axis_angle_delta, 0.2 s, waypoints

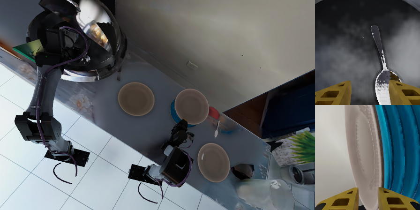R 366 -361 107, 92 -32 -22, -21 8 -98, 16. L 467 342 290, 78 7 -63, 11 -99 3, 36. Camera -4 0 988, 42 -17 -89, 23 -93 28

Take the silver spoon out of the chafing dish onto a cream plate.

right position: -0.6 0.3 -0.9; rotation: -0.41 -0.68 0.61 0.2
left position: 3.2 -1.1 -2.6; rotation: 0.88 0.18 -0.45 1.2; gripper: 3.6
